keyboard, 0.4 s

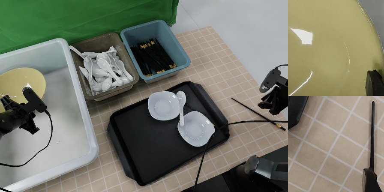R 432 577 277, -19 97 17, 64 -1 76, 23. L -406 585 250, -20 80 57, 57 57 -60, 7. Camera 676, 0 89 47, 100 0 0

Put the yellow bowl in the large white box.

R> d8 r3 w4 L> f3 x7
